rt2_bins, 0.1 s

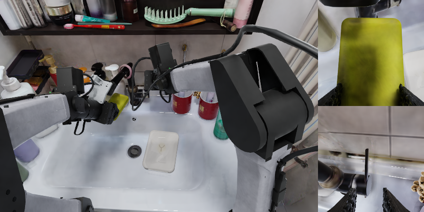R 480 50 142, 74 30 -60, 22 -95 -21, 30. L 346 193 116, 64 -24 -73, -35 -94 0, 54. Camera -73 -10 568, 70 6 -71, 5 -100 -3

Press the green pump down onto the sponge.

0 122 125 134 127 128 128 188 122 124 129 128 129 123 124
